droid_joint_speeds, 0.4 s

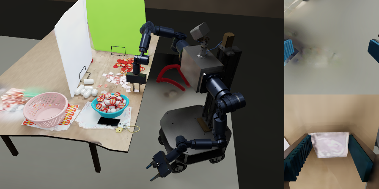R joints 17 85 130 81 122 -48 -7, 490 -234 20, 0 0 -100, -89 45 0, 43. L joints -77 -91 105 -102 20 45 -22, 567 424 -198, 73 2 -69, 2 -100 -1, 92. Torso joints 416. Base. Head -52 41. Camera 844 1225 1266, -20 -73 -66, -96 27 0

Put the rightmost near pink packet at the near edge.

[-0.03, 0.01, -0.02, 0.00, -0.01, 0.03, 0.01, 0.37, 0.00, 0.00, 0.00, 0.00, 0.00, 0.00, 0.00, 0.00, 0.000, 0.000, 0.000, 0.000, 0.00, 0.00]
